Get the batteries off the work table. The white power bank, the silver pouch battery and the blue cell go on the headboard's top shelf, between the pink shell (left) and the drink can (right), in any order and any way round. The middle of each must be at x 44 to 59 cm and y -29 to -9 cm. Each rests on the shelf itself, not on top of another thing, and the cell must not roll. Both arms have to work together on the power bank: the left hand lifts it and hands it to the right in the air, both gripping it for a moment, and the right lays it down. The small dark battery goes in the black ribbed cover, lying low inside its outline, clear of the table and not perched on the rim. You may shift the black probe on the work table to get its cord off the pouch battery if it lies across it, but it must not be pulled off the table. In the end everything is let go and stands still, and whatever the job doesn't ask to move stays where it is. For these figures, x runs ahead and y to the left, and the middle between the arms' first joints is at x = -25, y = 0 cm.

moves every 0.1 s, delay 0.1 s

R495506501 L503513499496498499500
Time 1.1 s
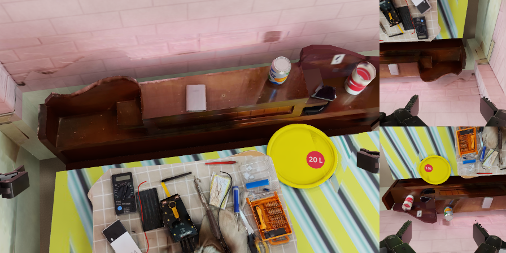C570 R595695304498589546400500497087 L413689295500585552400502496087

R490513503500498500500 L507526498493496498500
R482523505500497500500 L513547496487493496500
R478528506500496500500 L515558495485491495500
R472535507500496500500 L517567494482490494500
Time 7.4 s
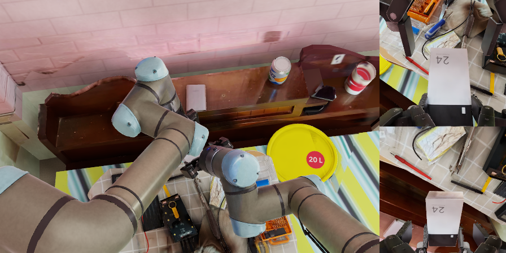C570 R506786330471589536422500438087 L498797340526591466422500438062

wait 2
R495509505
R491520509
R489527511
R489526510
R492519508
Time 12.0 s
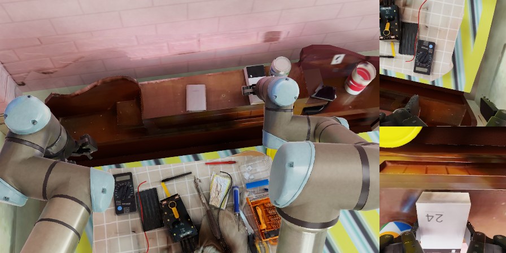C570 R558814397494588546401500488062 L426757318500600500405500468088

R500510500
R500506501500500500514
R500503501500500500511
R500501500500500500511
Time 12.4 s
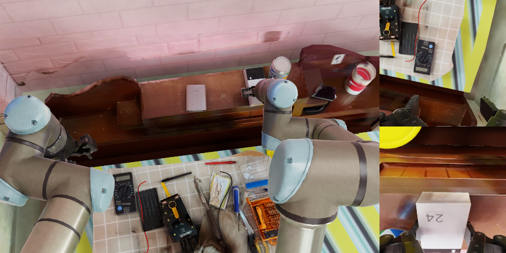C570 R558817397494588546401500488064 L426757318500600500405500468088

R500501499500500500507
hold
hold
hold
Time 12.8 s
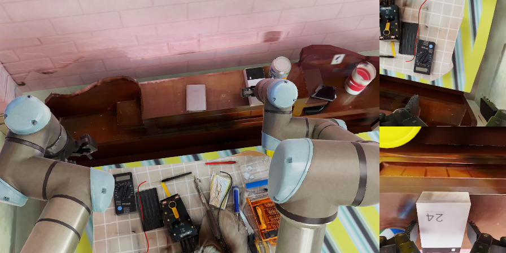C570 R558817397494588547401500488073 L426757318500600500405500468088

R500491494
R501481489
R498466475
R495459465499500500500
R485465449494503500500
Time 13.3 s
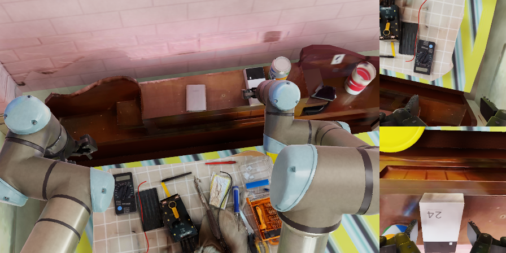C570 R558810391494589546401500488073 L426757318500600500405500468088

R478476443489506500500
R471489437486508500505
R470492437486507500505
R469495436486507500508
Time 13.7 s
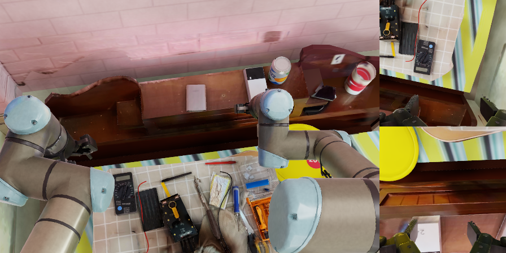C570 R550802370497594534400499495076 L426757318500600500405500468088

R469494437486507500500
R469494436486507500505
R469494437487507500500
R469496436487507500505
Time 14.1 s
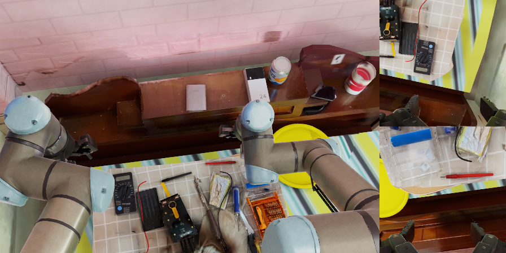C570 R539801347499599517400498504082 L426757318500600500405500468088

R468498437487508500500
R473510445489506500500
R477521454493504500500
R487527473497501500500
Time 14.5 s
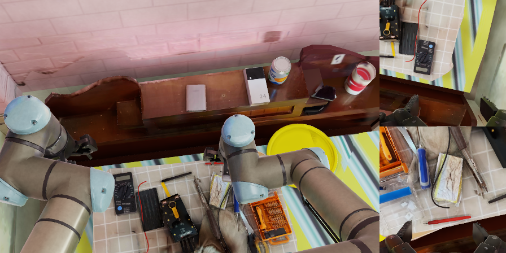C570 R529802325500600502401500512086 L426757318500600500405500468088

R493526486
R499515498
R499507499
hold
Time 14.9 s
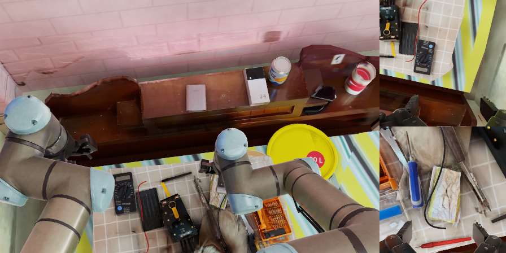C570 R526810320500600500401500513086 L426757318500600500405500468088

hold
R499509500500502500490
R499518500500504500490
R499525500500504500490
R500526499
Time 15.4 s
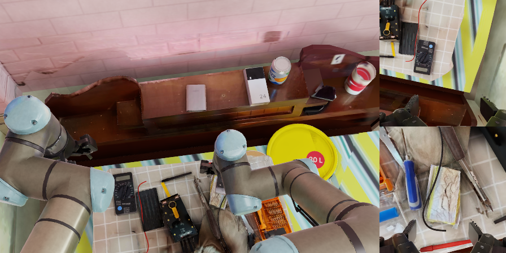C570 R526814320500600500401500516077 L426757318500600500405500468088

R500521499
R500515499
R500510500
R500510500
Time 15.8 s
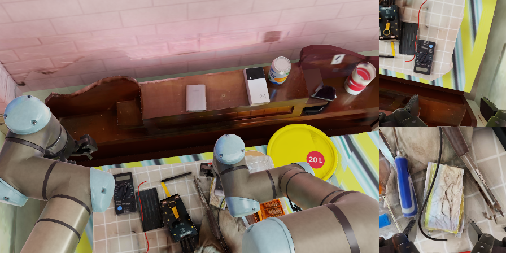C570 R526821320500600500401500517076 L426757318500600500405500468088

R500507500
R500503500
R500500500500501500460
R500499500500501500460
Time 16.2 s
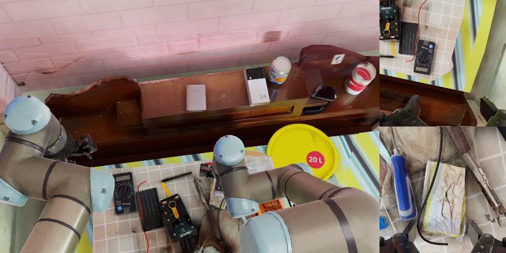C570 R526823320500600500401500517076 L426757318500600500405500468088

R500499500500501500460
R500499500500500500460
R500499500500500500460
R500499500500500500460
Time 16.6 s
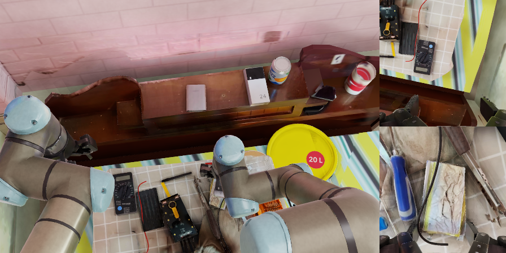C570 R526823320500600500402500517069 L426757318500600500405500468088

R500493502507500499490
R500487503514500497490
R503484518515500497490
R506485532509500498490
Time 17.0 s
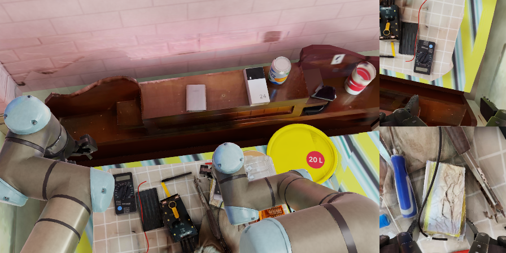C570 R526820321502600510401500517069 L426757318500600500405500468088

R507487549503498500490
R506490554499496500490
R503491564496491500490
R502491570494488500490
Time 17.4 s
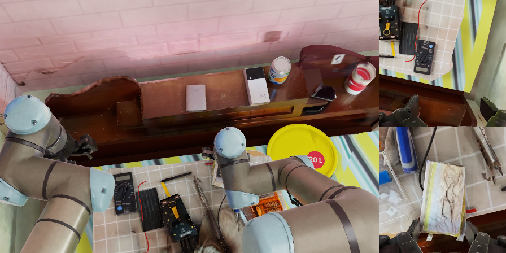C570 R528815338502599514401500514069 L426757318500600500405500468088

R501490575494485500490
R501490575494485500490
R500491575494484500490
R500492574493484500490
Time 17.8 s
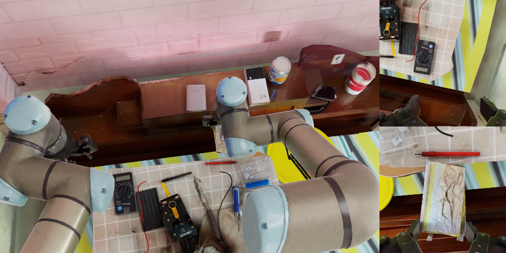C570 R528811365500600507400501496069 L426757318500600500405500468088

R500498571494487500490
R500502567495489499490
R499509559497494499490
R498512555499497500490
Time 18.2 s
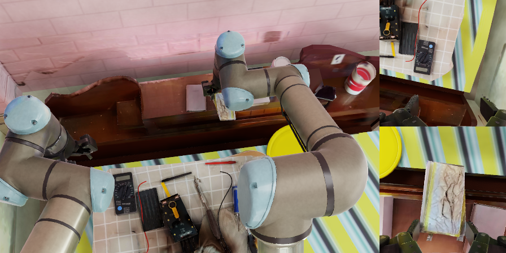C570 R528810390500600500402500480069 L426757318500600500405500468088

R499515543
R499514534
R500509516
R500505507
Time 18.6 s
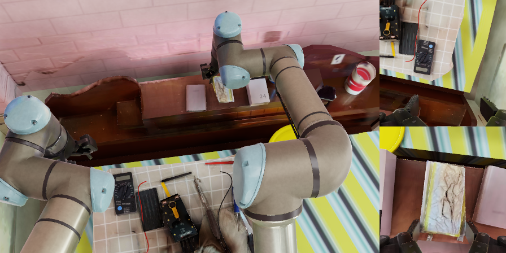C570 R527814405500600500402500479069 L426757318500600500405500468088

R500502499
hold
hold
R500507500
R500512501
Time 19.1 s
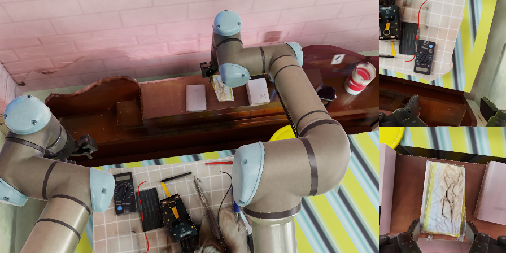C570 R527814406500600500402500479069 L426757318500600500405500468088

R500516501
R500515501
R500512501
R500510500
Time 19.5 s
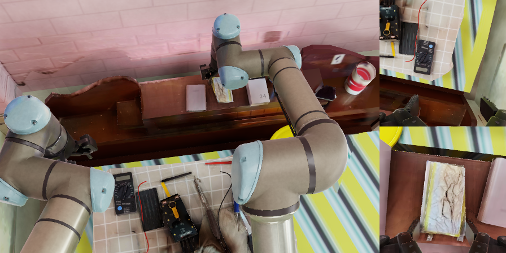C570 R527819406500600500402500479069 L426757318500600500405500468088

R500506500500500500514
R500504500500500500508
R500502499500500500508
R500502499
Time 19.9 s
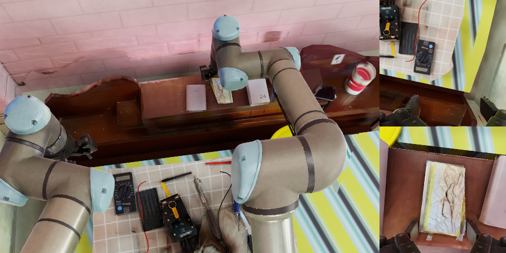C570 R527821407500600500402500479076 L426757318500600500405500468088

hold
hold
hold
R500488500
R500476500
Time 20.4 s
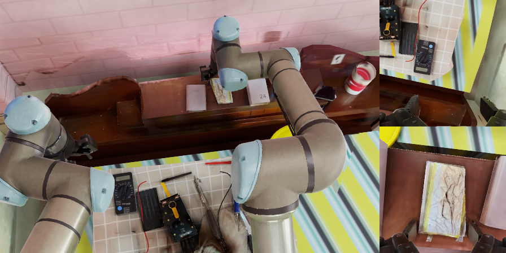C570 R527821406500600500402500479077 L426757318500600500405500468088

R504458488500496500500
R507450477500492500500
R514460454500480500493
R517476442500471500493
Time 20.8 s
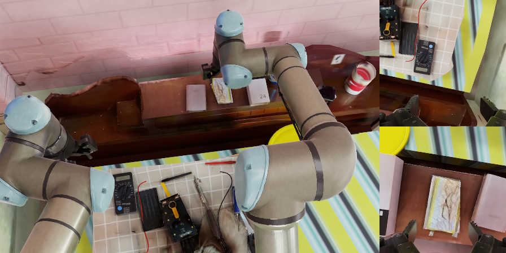C570 R528808401500600500404500472077 L426757318500600500405500468088

R520490431500463500487
R520492431500463500494
R520494431500464500488
R520494431501464500494
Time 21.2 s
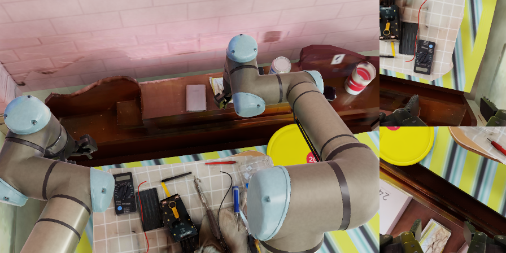C570 R535803377500600499425500434064 L426757318500600500405500468088

R520494431501464500489
R520494431501463500494
R520494431500464500489
R520494431500464500494
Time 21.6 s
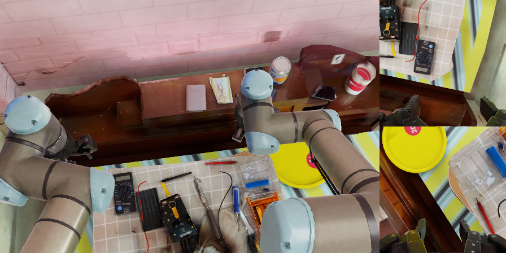C570 R542802351500600500462500408052 L426757318500600500405500468088

R520496431500464500489
R520497431500464500494
R518509439500471500492
R515520447500479500500
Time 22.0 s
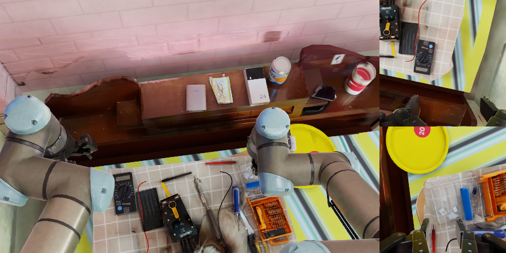C570 R550801326500600500506500400041 L426757318500600500405500468088

R509528469500490500500
R504526485500496500500
R501516498
R500508498
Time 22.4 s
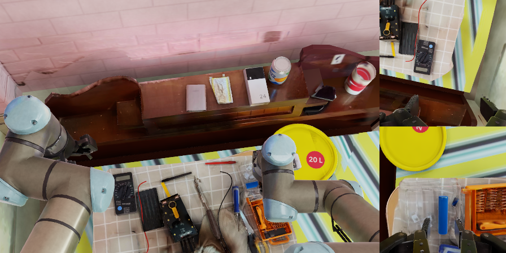C570 R553809316500600500519500402039 L426757318500600500405500468088

hold
hold
R500510499500500500489
R499521499500500500489
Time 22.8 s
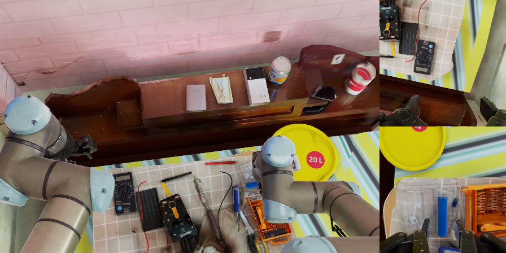C570 R553811316500600500519500402038 L426757318500600500405500468088

R499525499500500500490
R499521499
R499515499
R499513499
